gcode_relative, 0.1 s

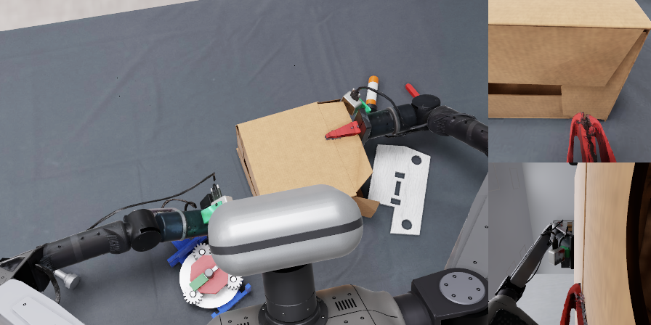R 431 -219 140, -4 100 0, 0 0 -100, 3. L 308 11 92, 5 -90 -44, -100 -6 0, 0. Camera -26 80 1287, 36 -8 -93, -22 -98 0

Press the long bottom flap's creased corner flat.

T1 G91 G1 X0.0 Y0.4 Z0.0 A0.0 B0.0 C0.0 S0.0
T2 G91 G1 X0.5 Y1.8 Z1.0
